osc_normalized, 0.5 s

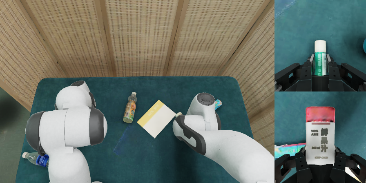R 347 -229 142, -8 -2 -100, -53 85 2, 50. L 374 311 24, -38 -13 -92, -33 94 0, 23. Camera 38 29 1158, 46 3 -89, 5 -100 -1

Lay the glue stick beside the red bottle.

[0.001, -0.001, 0.002, 0.000, 0.000, 0.000, 0.76, 0.006, -0.002, 0.312, 0.000, 0.000, 0.000, 1.00]
